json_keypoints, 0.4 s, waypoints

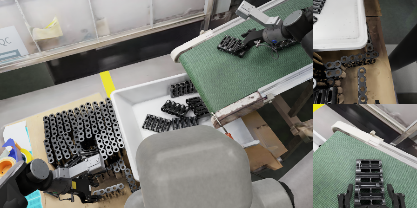R 591 -401 311, 61 24 -76, 61 -75 25, 70. L 242 223 105, 0 -50 -87, -100 -4 2, 37. Camera -91 101 1037, 55 -14 -82, -25 -97 0
{"right": {"points": [518.5, -430.0, 401.4, 563.8, -366.9, 299.5, 618.5, -434.5, 321.6]}, "left": {"points": [242.1, 282.9, 208.9, 213.4, 222.1, 105.5, 270.3, 224.1, 104.2]}}

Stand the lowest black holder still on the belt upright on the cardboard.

{"right": {"points": [518.8, -432.1, 389.4, 564.5, -368.8, 287.7, 619.3, -437.2, 310.0]}, "left": {"points": [256.8, 278.2, 315.7, 238.4, 215.6, 210.9, 296.0, 215.0, 217.1]}}
